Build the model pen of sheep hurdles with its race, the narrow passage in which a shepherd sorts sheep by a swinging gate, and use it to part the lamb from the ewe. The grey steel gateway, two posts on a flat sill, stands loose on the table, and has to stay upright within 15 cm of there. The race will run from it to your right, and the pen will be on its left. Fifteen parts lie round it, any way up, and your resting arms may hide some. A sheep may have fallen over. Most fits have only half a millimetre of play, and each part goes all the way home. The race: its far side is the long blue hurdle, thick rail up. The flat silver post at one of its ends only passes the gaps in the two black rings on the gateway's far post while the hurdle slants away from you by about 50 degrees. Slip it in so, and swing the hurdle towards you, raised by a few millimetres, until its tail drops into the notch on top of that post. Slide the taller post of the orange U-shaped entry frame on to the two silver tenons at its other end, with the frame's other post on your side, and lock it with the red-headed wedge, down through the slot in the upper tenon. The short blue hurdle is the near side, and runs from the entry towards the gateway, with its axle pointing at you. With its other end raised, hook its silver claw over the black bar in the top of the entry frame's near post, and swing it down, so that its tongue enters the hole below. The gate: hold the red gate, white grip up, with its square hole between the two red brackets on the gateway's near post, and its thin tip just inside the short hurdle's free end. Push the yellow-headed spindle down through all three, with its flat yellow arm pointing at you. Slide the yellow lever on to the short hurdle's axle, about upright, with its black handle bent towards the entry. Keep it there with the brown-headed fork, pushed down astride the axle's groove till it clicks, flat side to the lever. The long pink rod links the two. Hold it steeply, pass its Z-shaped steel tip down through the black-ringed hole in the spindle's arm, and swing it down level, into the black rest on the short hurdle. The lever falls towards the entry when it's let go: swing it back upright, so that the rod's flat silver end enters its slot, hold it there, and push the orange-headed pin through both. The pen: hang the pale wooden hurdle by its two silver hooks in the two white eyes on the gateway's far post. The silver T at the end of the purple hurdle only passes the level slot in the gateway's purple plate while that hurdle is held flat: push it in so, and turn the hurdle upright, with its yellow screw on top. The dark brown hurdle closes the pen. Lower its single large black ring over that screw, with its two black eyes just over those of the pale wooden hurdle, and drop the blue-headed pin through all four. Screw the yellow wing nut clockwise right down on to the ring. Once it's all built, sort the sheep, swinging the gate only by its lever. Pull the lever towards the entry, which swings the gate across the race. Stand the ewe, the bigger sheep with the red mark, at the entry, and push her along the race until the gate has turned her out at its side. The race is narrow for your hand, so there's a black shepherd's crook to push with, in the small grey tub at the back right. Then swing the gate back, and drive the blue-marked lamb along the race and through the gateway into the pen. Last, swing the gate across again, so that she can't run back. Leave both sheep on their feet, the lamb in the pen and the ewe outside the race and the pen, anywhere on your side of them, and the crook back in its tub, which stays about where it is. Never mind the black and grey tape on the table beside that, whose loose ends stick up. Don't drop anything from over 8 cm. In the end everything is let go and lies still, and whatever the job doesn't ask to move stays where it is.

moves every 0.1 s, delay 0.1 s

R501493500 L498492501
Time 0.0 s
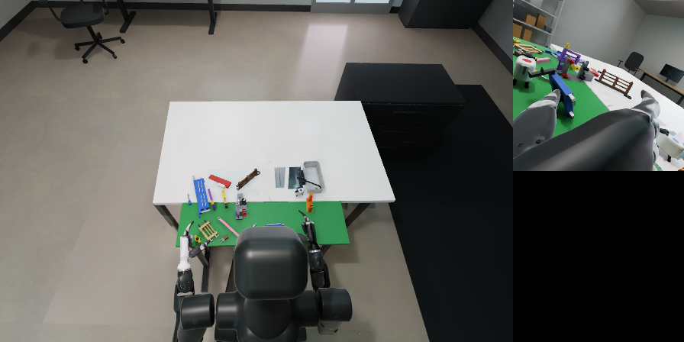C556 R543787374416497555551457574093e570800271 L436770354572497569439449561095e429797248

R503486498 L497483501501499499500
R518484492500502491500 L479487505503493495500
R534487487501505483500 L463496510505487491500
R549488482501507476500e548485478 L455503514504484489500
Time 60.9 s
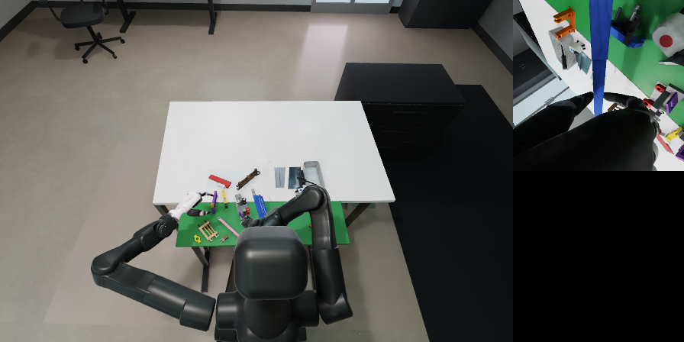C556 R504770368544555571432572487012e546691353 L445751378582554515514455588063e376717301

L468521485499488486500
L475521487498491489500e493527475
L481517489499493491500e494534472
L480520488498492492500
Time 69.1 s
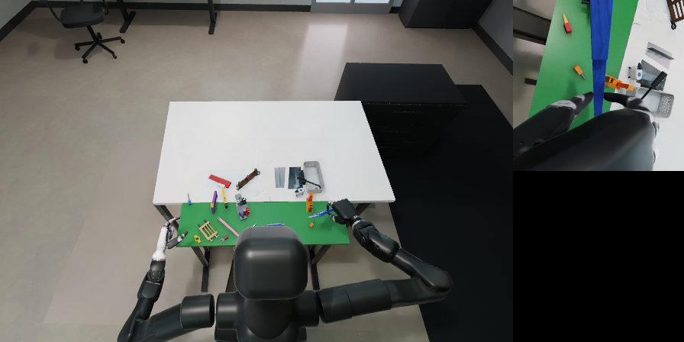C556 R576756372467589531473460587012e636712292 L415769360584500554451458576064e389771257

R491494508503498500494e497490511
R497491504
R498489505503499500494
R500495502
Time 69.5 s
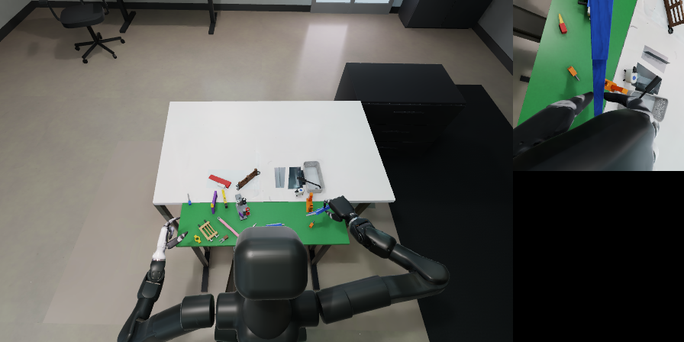C556 R574755375467589532470458586012e635711296 L415769360584500554451458576064e389771257

R500498501
hold
hold
hold
L505492507498499500460
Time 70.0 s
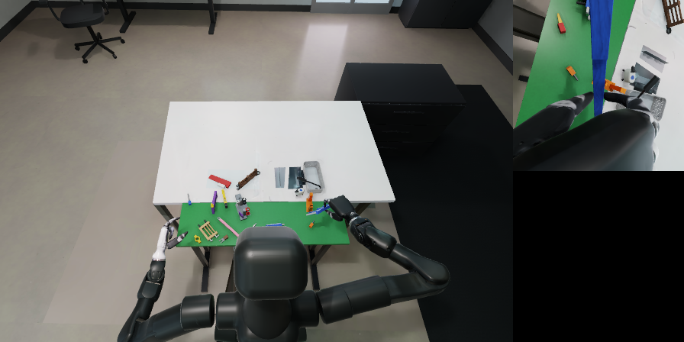C556 R574755375467589532470458586012e635710296 L415769360584500554451458576064e389771258

L510485514496498500460
L518480521495498502474e501505516
L523479527495497503495e501507525
L530479533495497502500
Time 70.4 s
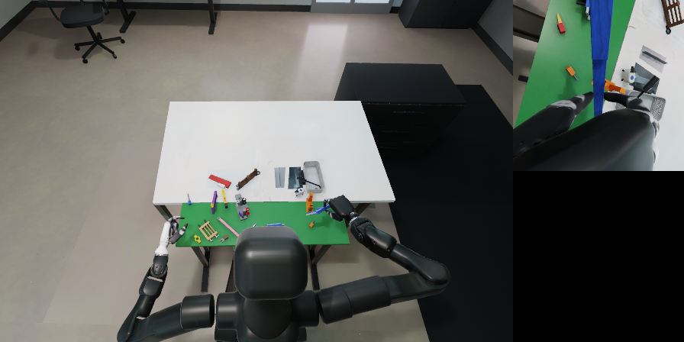C556 R574755375467589532470457585012e635710296 L419766366581507558448464578022e388771261

L536482538493497502500
L540484542492497503500
L542484544493498503500
L539485540495499502500e487464572
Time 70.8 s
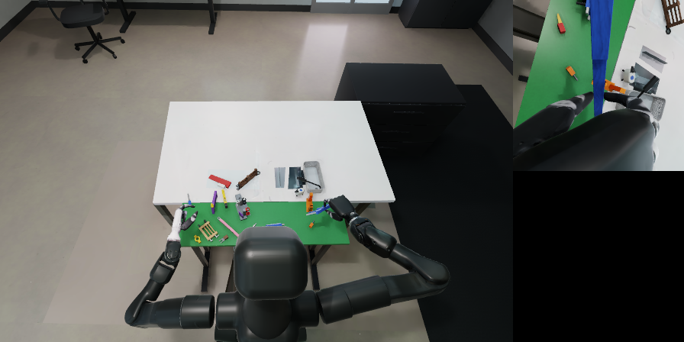C556 R574755375467589532470457585012e635710296 L428765378577519561444473578020e389774275

L532487535496499504500e484449569
L526488535496498507500
L528488537496498506500
L536494543494498505500
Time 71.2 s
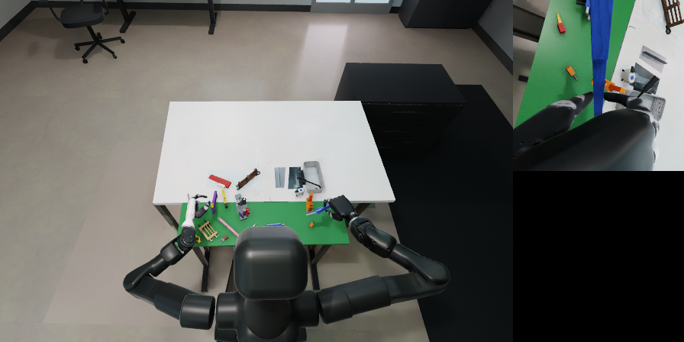C556 R574755375467589532470457585012e635710296 L441765391574527562441481579020e386761300

L541498548492497506500
L546500552492497505500e543462574
L550499553493498505500
L550507551492498505500
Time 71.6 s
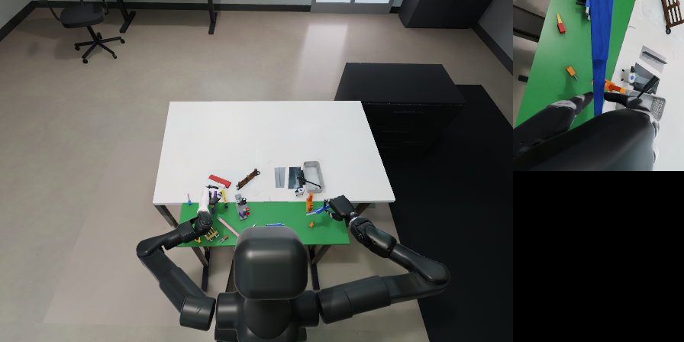C556 R574755375467589532470457585012e635710296 L454772410567543560436491577020e398747327

L551516548491498505500
L548522544491497504500
L545526540492497503500
L537525530494499503500
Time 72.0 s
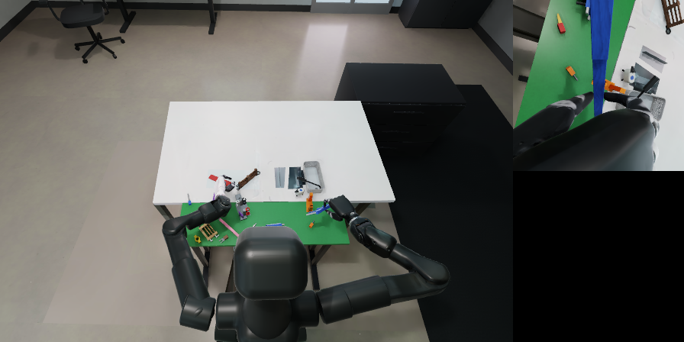C556 R574755375467589532470457585012e635710296 L468781428561555558432498573020e419743345

L529525521495499503500e548498516
L519521513497500502500e535497510
L513515510
L508507505
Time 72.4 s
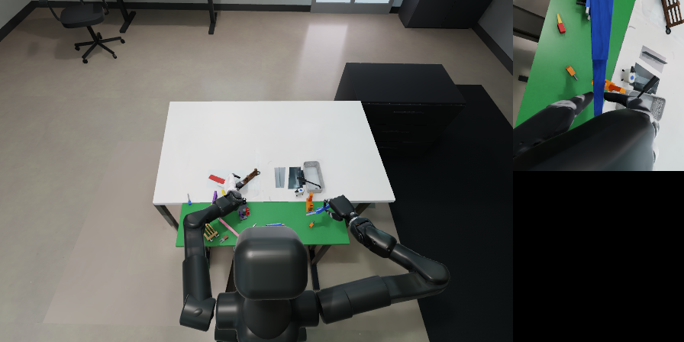C556 R574755375467589532470457585012e635710296 L477791435558560554431501573020e435743351

L503503501
hold
hold
hold
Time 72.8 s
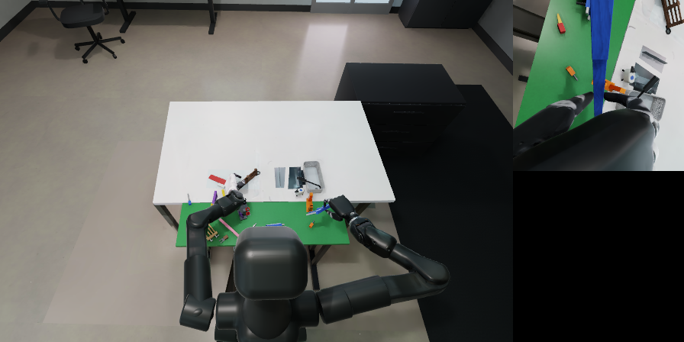C556 R574755375467589532470457585012e635710296 L478792436558560554431501573020e438743351

L501502502
L502505503
L503506502
L504507501e510494503
L504508501e511493504
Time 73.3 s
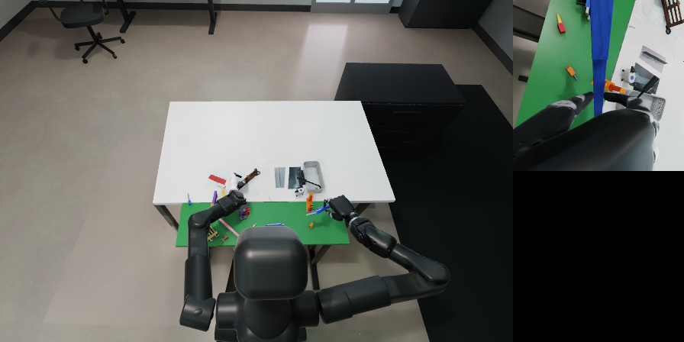C556 R574755375467589532470457585012e635710296 L479794437558560555431501572020e440744351

L503503503
L505500504
L504504503
L504506502
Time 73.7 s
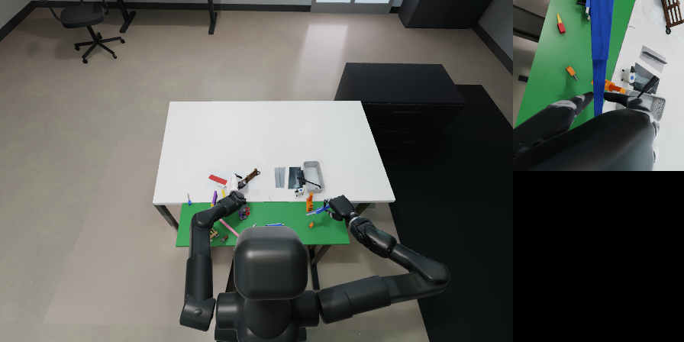C556 R574755375467589532470457585012e635710296 L479796438558560555431500573020e443743352

L504506502e512497502
L504508502e513497502
L504504502
L504499502500500500482
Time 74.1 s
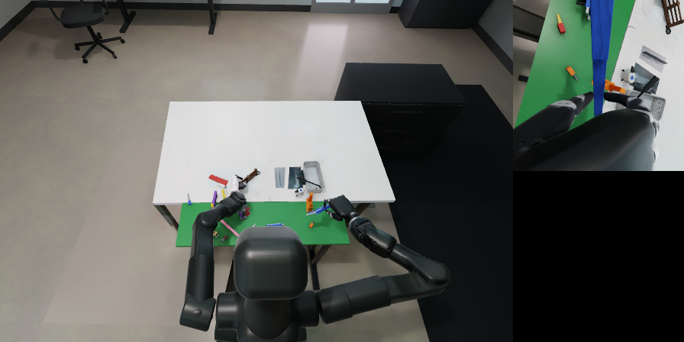C556 R574755375467589532470457585012e635710296 L480799438558561554431501573020e446743352

L502499501500499499482
hold
hold
hold
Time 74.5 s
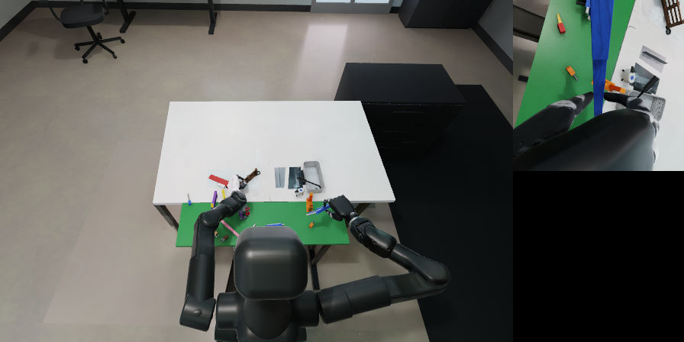C556 R574755375467589532470457585012e635710296 L481799439558560555431501573003e447743352

hold
hold
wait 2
L501500500500500500522
L501500500500500500522
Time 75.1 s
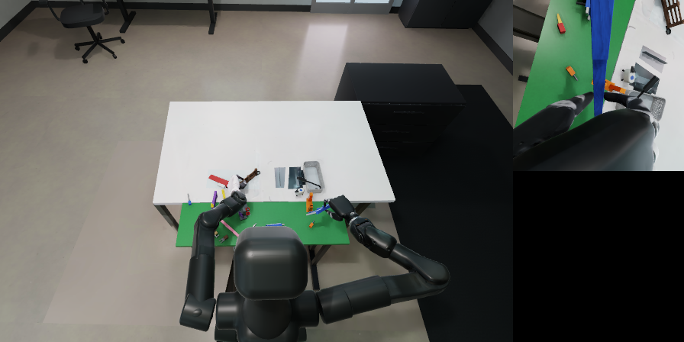C556 R574755375467589532470457585012e635710296 L481799439558560555431501572004e448743352

L500500500500500500513
hold
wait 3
L495491496
L490483493
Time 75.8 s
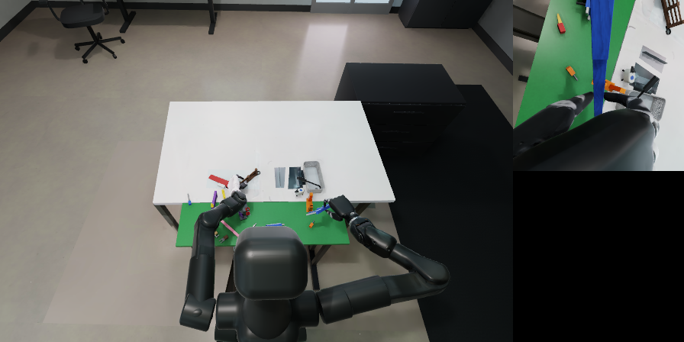C556 R574755375467589532470457585012e635710296 L481799438558560555431501572015e447742352

L486476493
L484472495
L489481497e487478502
L494490500e497486502
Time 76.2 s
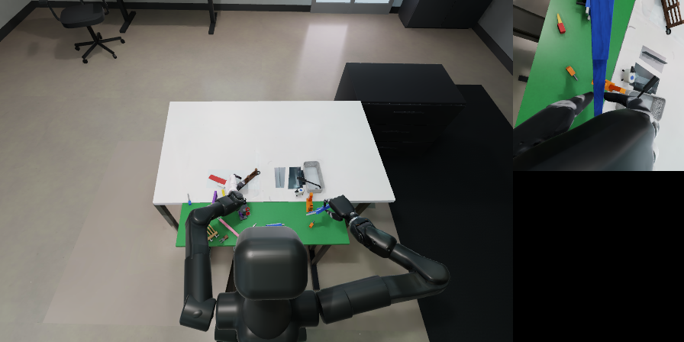C556 R574755375467589532470457585012e635710296 L478792435558560555431502572016e440737353

L498495502
L501498501
hold
hold
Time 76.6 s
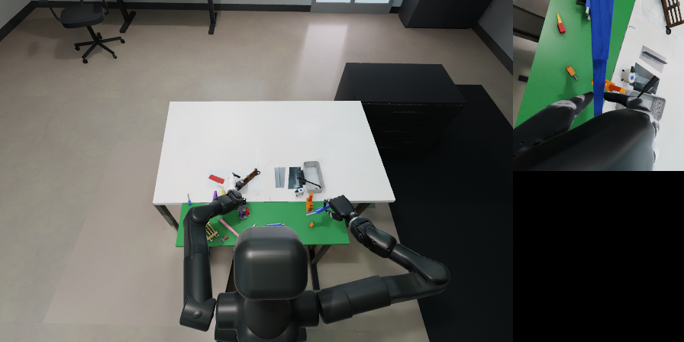C556 R574755375467589532470457585012e635710296 L476790436558560555431501572016e439734353

hold
L502502500499499500500
L503503500499498500500
L505504501
L505506502
L504507502500501501500e511499502
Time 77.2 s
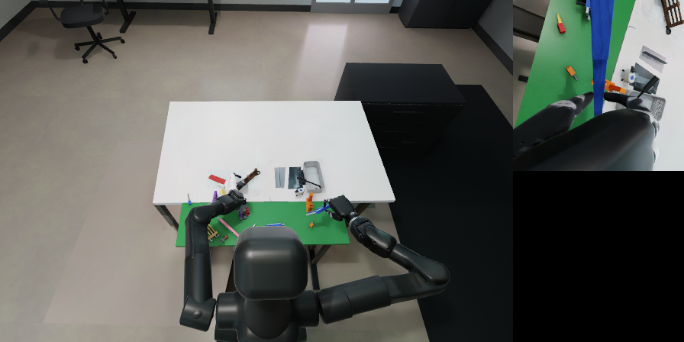C556 R574755375467589532470457585012e635710296 L478790436558560556430501571016e440734354

L503506500e508497501
L502501500
L501497502
L500498501
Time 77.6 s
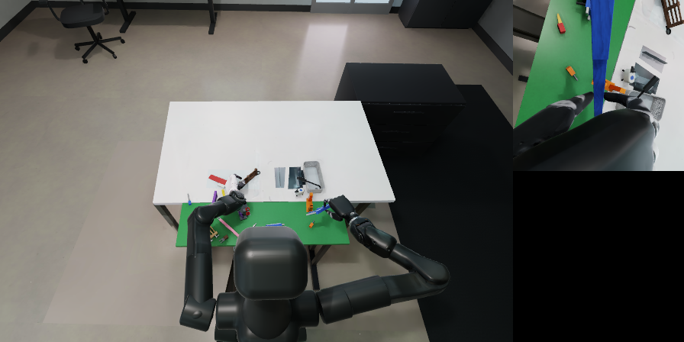C556 R574755375467589532470457585012e635710296 L479793436557561555430501572016e443734354

hold
hold
L501503502
L502505503
L503506502
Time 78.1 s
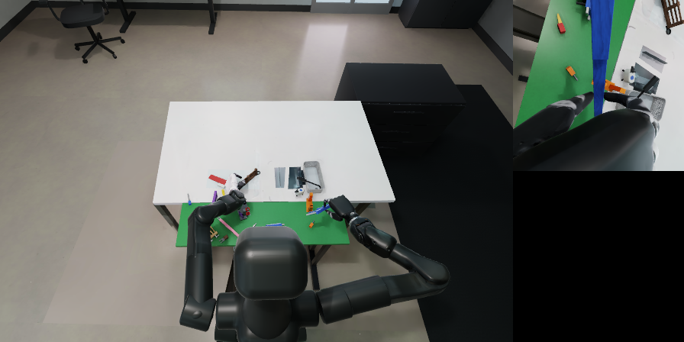C556 R574755375467589532470457585012e635710296 L479792437557561555430501571016e444734354

L503509501
L503510501
L503508500
L503508500
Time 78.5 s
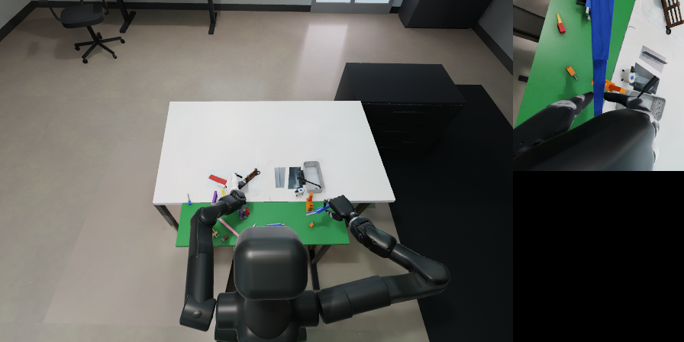C556 R574755375467589532470457585012e635710296 L480794438557560556430501571016e446736354

L503508501e511503500
L502508501e511502500
L504507502
L505506503
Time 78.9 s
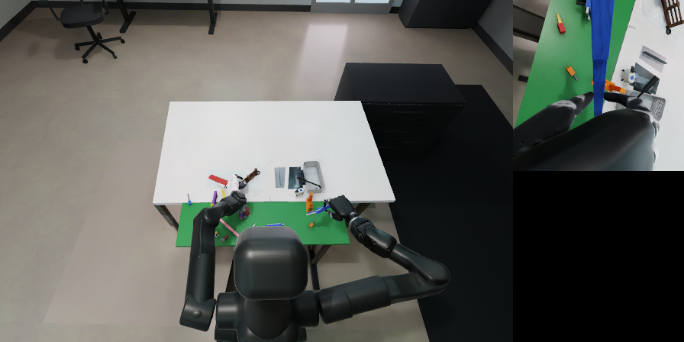C556 R574755375467589532470457585012e635710296 L480797438557561555430501571016e448737354

L503506502
L502507499499500500481
L501505498499500500481
L500503498
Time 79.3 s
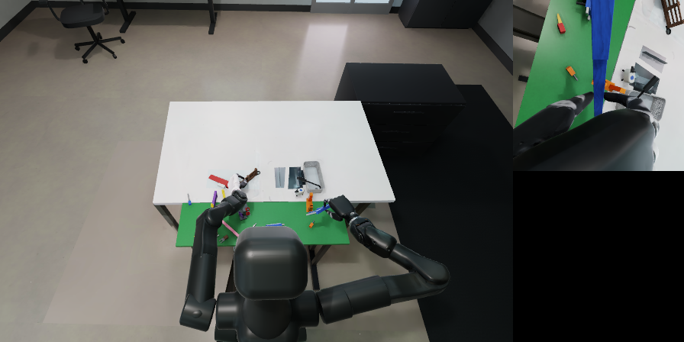C556 R574755375467589532470457585012e635710296 L481797440557560556430501571006e451739354

L500503499
L499503499
L500503499
L500502499
L500502499
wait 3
L500501499500500500522
L500501499500500500522
L499501500500500501512
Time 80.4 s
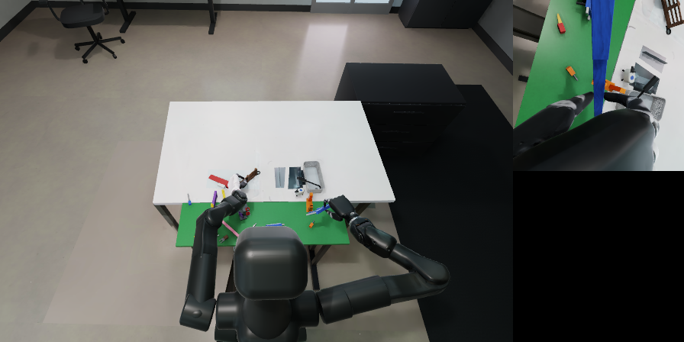C556 R574755375467589532470457585012e635710296 L481798439557560556430501571010e451739354

L500497501
L501496501
L501497501
L500498501
L496489498501499500500
L491480494
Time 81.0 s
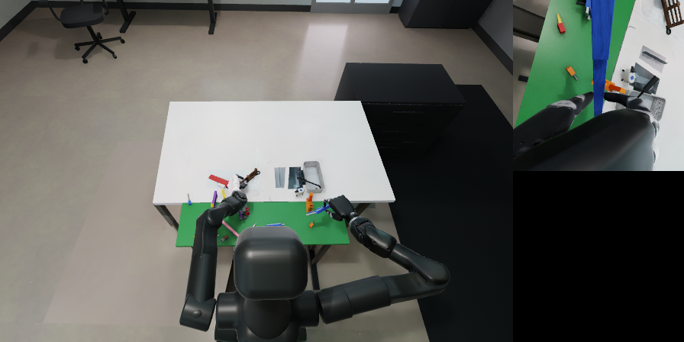C556 R574755375467589532470457585012e635710296 L481799439557561555430501571016e451739353

L488473494
L485469496502499498500
L489478499
L494489501
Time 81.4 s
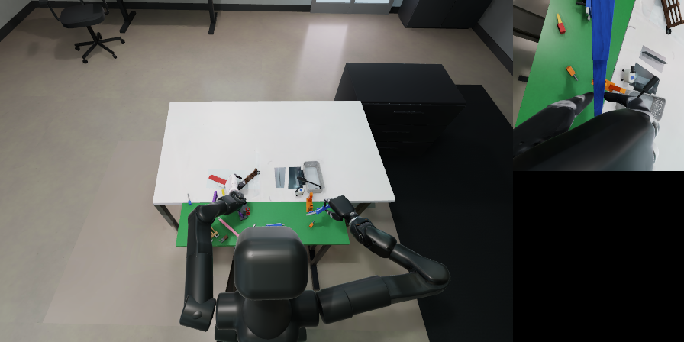C556 R574755375467589532470457585012e635710296 L479792435557561555430500572016e444732354

L497496502
hold
hold
hold
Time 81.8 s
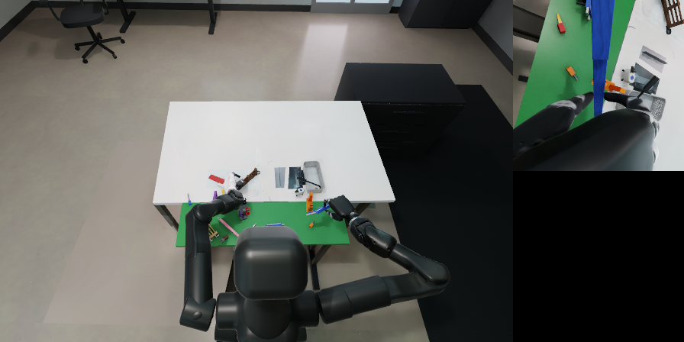C556 R574755375467589532470457585012e635710296 L477789436557560556430500571016e442730354

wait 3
L500502500499499501500
L501505500
L504506501
L504508502
